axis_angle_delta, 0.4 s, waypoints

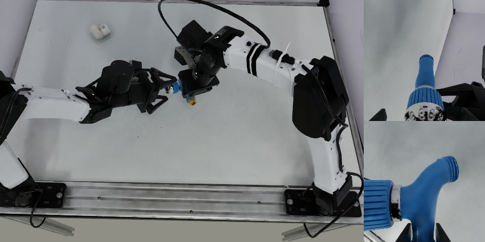R 290 -31 113, -2 33 -95, 48 -83 -30, 25. L 294 27 128, 43 -79 -44, 29 -34 89, 76. Camera -172 -21 901, 43 1 -90, 3 -100 1

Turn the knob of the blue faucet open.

right position: 0.0 0.0 0.0; rotation: -0.73 0.68 -0.01 0.1; gripper: 0.0
left position: 0.3 0.0 0.2; rotation: -0.15 -0.19 0.97 1.7; gripper: 7.6
